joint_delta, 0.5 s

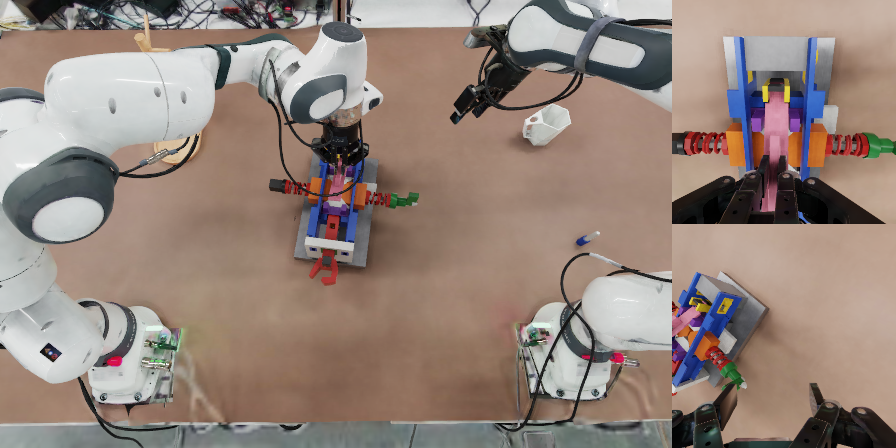R joints -7 -6 27 -128 27 120 -24, 450 -274 272, -13 32 -94, 48 -81 -35, 70. L joints -39 26 -16 -97 -2 115 -44, 361 13 192, -19 2 -98, -14 -99 1, 10. Camera -86 22 1039, 34 0 -94, -1 -100 0

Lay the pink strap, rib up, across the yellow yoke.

R500500500500500500500501 L472444508383568637444490
